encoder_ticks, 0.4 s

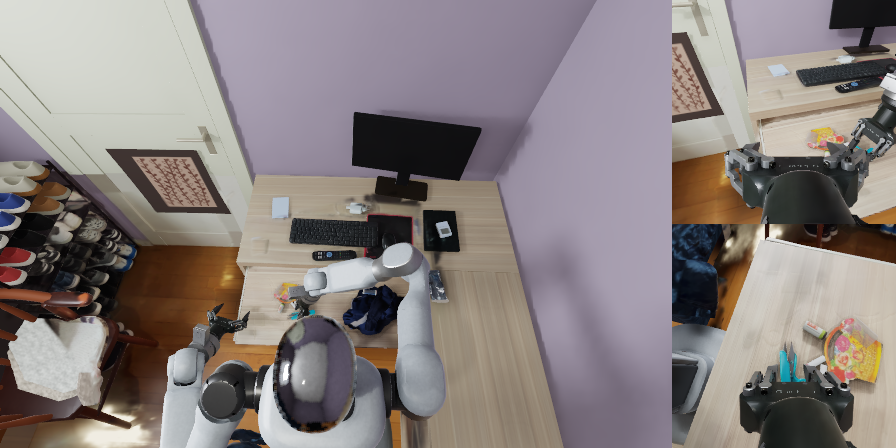R joints 16 88 -96 84 63 -31 -19, 344 151 13, -9 35 -93, 97 24 0, 40. L joints 128 -72 -75 -137 -28 31 30, 305 346 202, 80 -20 -57, -25 -97 -2, 102. Camera -100 -45 1422, 53 3 -85, 2 -100 -2
2229,3055,957,2999,2769,1700,1837,40,3504,1223,1195,494,1735,2398,2394,102

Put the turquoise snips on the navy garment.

2230,3052,959,3004,2770,1702,1841,0,3504,1223,1195,494,1735,2398,2394,102
